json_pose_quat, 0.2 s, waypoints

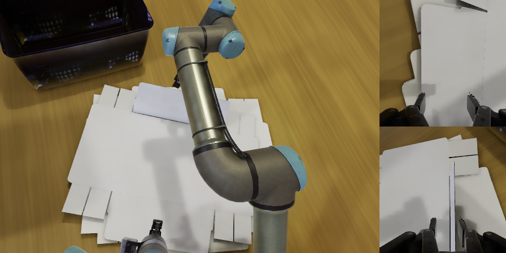R 753 -161 226, -24 35 -91, 93 -19 -32, 34. L 244 -67 99, 35 -8 -93, 91 -21 36, 62. Camera 136 -5 1114, 43 -18 -88, -8 -98 16
{"right": {"position": [0.753, -0.161, 0.226], "rotation": [0.217, -0.773, -0.596, -0.014], "gripper": 0.034}, "left": {"position": [0.244, -0.067, 0.099], "rotation": [0.141, 0.769, 0.613, 0.113], "gripper": 0.062}}

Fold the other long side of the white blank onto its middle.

{"right": {"position": [0.751, -0.175, 0.226], "rotation": [0.212, -0.771, -0.600, -0.005], "gripper": 0.035}, "left": {"position": [0.240, -0.075, 0.092], "rotation": [0.136, 0.769, 0.615, 0.112]}}
